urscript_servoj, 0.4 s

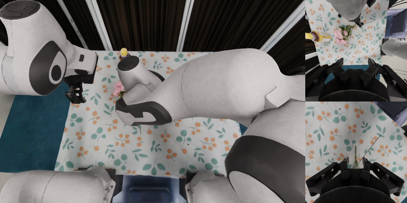R joints 0 10 41 -141 -9 139 143, 325 44 103, -13 -10 -99, -65 76 1, 47. L joints -1 -39 0 -154 0 113 45, 329 244 308, -2 0 -100, -100 1 2, 85. Camera 76 -10 860, 36 2 -93, 4 -100 0
servoj([0.0005, 0.1683, 0.7186, -2.4632, -0.1560, 2.4181, 2.4954]) # right
rq_move(113) # right
servoj([-0.0137, -0.6894, 0.0024, -2.6844, 0.0046, 1.9770, 0.7817]) # left
rq_move(0) # left

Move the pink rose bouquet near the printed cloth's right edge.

servoj([0.0024, 0.1866, 0.7121, -2.4553, -0.1780, 2.4182, 2.5145]) # right
